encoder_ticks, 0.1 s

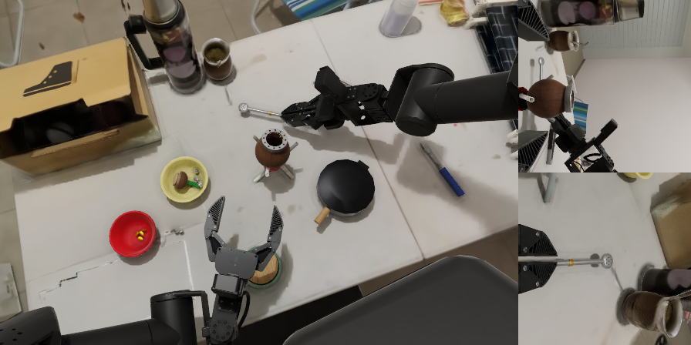R joints 98 -139 -44 -75 -82 -16 12, 547 -144 45, 42 63 -65, 83 -56 0, 7. L joints 129 135 55 -111 25 -35 69, 335 24 182, 87 -50 0, -50 -87 0, 100. Camera 166 63 862, 30 -10 -95, -32 -95 0
3162,467,1548,1194,1112,1866,2186,7,3513,3583,2677,790,2329,1646,2835,100

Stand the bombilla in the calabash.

3098,528,1567,1108,1133,1886,2181,0,3513,3583,2678,790,2329,1646,2834,100
